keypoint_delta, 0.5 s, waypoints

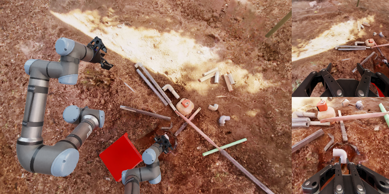R 134 1256 64, 39 87 31, 62 0 -78, 22. L -219 863 503, 40 87 29, 59 -1 -80, 88. Camera 1320, 0 95 31, 100 0 0

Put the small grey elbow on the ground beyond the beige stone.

R502464506514500484487501518 L491500512502499505496501501
